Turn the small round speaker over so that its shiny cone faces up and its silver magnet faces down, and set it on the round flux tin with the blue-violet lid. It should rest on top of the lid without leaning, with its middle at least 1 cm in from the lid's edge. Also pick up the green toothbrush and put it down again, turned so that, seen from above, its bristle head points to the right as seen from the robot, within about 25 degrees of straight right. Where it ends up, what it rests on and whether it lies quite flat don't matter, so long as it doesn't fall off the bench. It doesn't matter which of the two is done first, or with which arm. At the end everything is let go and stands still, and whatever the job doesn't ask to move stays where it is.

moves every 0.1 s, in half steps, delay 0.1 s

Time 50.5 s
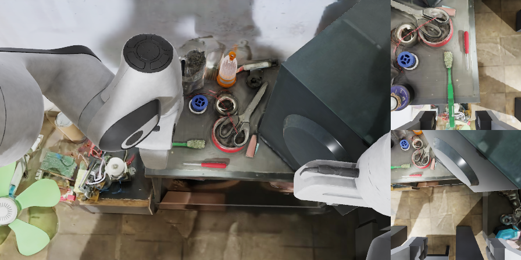C568 R557654285500600499599500490056e606571179 L483704332500600500493500400037e427577263

L496496493
hold
L502504503
L503506505
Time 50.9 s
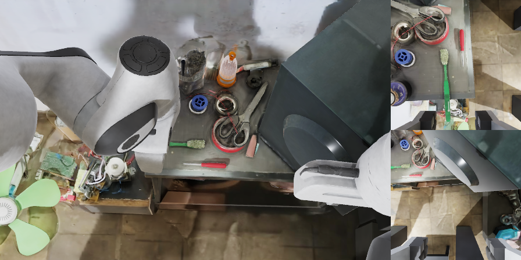C568 R557654285500600499599500490056e606571179 L482702330499600500493500400037e426575261

L503506505
L503506505
L503506505
L503506505
L505506504
L505506504
L505506504
L505506504
L506504506
L504504507
L504502507
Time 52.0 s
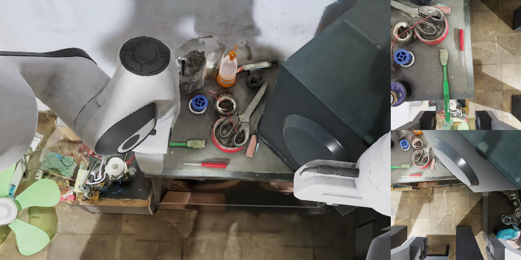C568 R557654285500600499599500490056e606571179 L482703330499600500493500400037e426576261

L502500503
hold
hold
hold
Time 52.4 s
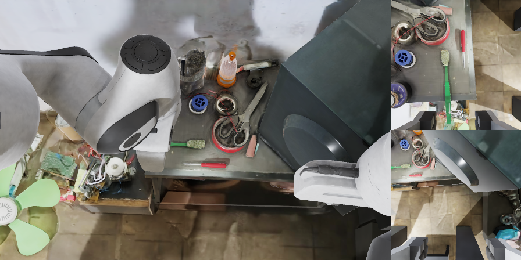C568 R557654285500600499599500490056e606571179 L482703330500600500493499400037e426576262

hold
hold
hold
hold
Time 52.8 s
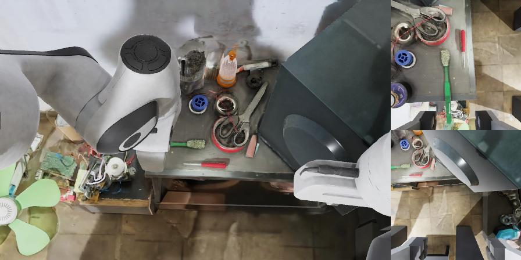C568 R557654285500600499599500490056e606571179 L482703330500600500493500400037e426576262

hold
hold
hold
hold
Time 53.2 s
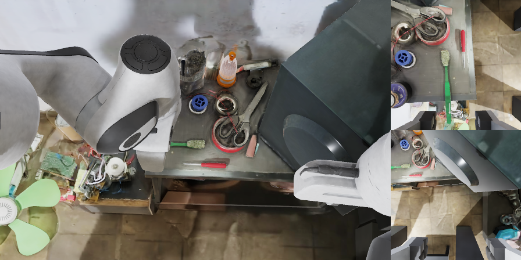C568 R557654285500600499599500490056e606571179 L482703330500600500493500400037e426576262

hold
hold
hold
hold
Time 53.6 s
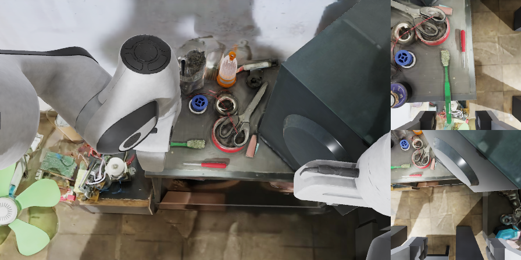C568 R557654285500600499599500490056e606571179 L482703330500600500493500400037e426576262

done
